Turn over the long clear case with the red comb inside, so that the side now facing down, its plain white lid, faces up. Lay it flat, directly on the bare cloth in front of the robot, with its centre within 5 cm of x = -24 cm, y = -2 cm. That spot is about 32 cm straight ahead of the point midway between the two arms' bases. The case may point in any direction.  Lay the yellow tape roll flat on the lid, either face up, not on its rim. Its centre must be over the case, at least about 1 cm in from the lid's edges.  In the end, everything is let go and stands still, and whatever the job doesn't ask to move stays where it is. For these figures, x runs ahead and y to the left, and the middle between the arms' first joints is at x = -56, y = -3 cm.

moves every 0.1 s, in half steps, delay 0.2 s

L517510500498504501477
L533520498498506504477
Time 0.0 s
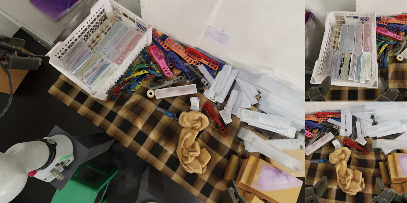C580 R560597213524589538586500448087e465548096 L421596304527588539584498446088e353550169

L578544497496516508478
L619564497494524512495
L655582498491530514500
L675594498486530515500
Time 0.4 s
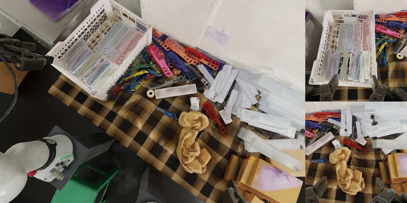C580 R560597213524589538586500448087e465548096 L425599304526589538582500443065e353547172

L680598499485530516500
L683596502485530516500
L684592506485530516500
L685590505485530516500
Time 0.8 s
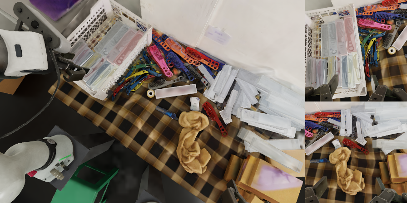C580 R560597213524589538586500448087e465548096 L446612302524592530571505430065e358534187

L685592505483530515500
L687592504485530513500
L687594504485530513500
L685594505486532515500
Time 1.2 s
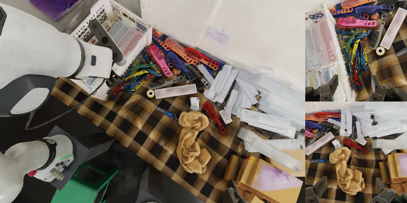C580 R560597213524589538586500448087e465548096 L470626301519596521558506419065e376523209

L682594507489534516500
L682592510490534517500
L680594511491536519500
L676594509490536520500
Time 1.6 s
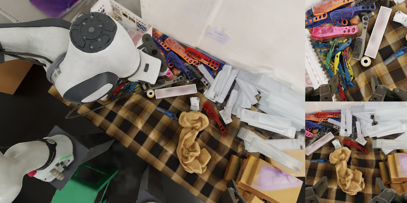C580 R560597213524589538586500448087e465548096 L495640299515598512545504411065e398523230

L676594509490536520500
L674594511490536520500
L656596512493532518500
L637598513495528516500
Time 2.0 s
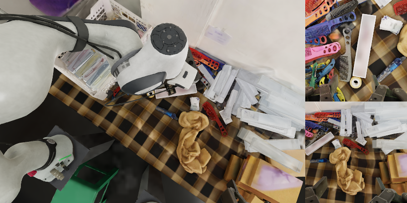C580 R560597213524589538586500448087e465548096 L519654298508600504529502404065e419533247

L595594514498520511500
L561590515499512508500
L530568517501508504500
L512548516502506503500
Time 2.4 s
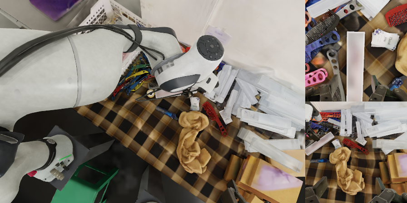C580 R560597213524589538586500448087e465548096 L538670298501600499518499402065e436549256

L506524518504506502500
L506510515506506501500
L508502514507506500500
L507498512507506500500
